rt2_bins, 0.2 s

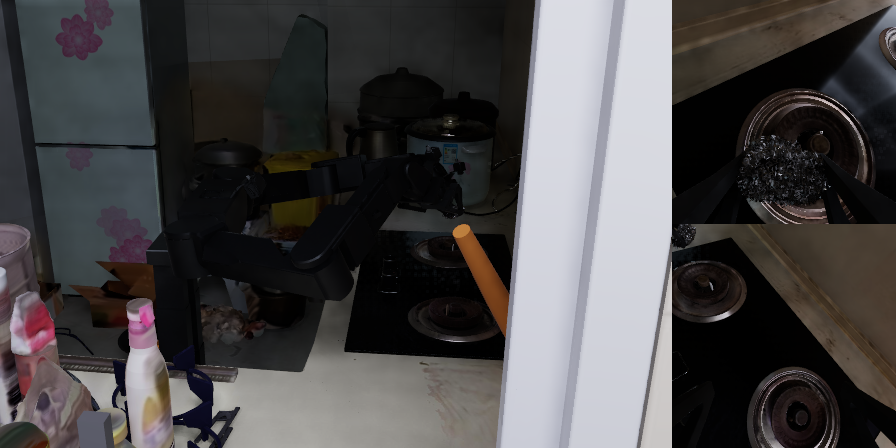R 651 -77 245, 58 48 -66, 75 -64 19, 99. L 719 308 106, 49 -58 -65, -64 -75 18, 55. Base. Camera 527 -1695 793, -7 94 -34, 100 7 0

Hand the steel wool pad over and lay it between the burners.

0 123 132 129 124 104 146 2 125 108 134 116 130 124 214 128 128 128
